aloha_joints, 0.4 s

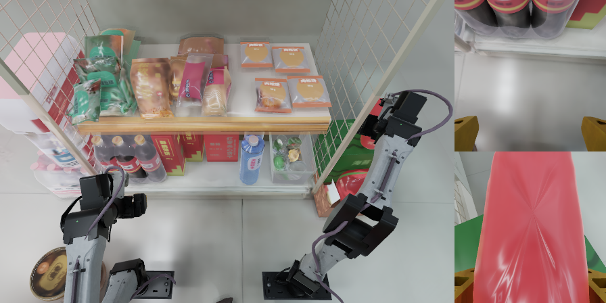R joints -34 102 107 -50 -6 -9, 414 -501 413, 64 -30 -71, -38 -92 4, 57. L joints 11 46 49 -59 4 6, 209 281 310, 56 5 -83, 7 -100 0, 79. Camera -97 -38 1048, 55 1 -83, 1 -100 -1
[0.199, 0.803, 0.852, -1.038, 0.072, 0.108, 0.84, -0.585, 1.781, 1.862, -0.875, -0.100, -0.162, 0.60]

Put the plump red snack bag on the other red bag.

[0.199, 0.803, 0.852, -1.038, 0.072, 0.108, 0.85, -0.585, 1.805, 1.829, -0.851, -0.139, -0.159, 0.58]
